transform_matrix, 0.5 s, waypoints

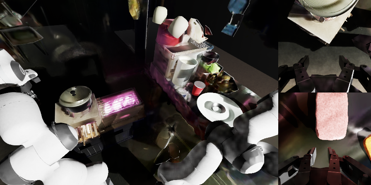R 333 -841 486, 20 -1 -98, -6 -100 0, 27. L 338 626 511, 0 0 -100, -49 -87 0, 64. Camera -129 -28 1114, 71 3 -71, 6 -100 3
right matrix: 0.978 -0.060 0.200 0.333 -0.060 -0.998 -0.011 -0.841 0.200 -0.001 -0.980 0.486; gripper: 0.027
left matrix: 0.869 -0.494 -0.001 0.338 -0.494 -0.869 0.002 0.626 -0.002 -0.001 -1.000 0.511; gripper: 0.064

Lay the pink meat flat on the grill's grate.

right matrix: 0.981 -0.082 0.176 0.333 -0.081 -0.997 -0.013 -0.863 0.177 -0.002 -0.984 0.487
left matrix: 0.868 -0.496 -0.001 0.338 -0.496 -0.868 0.003 0.626 -0.002 -0.002 -1.000 0.511
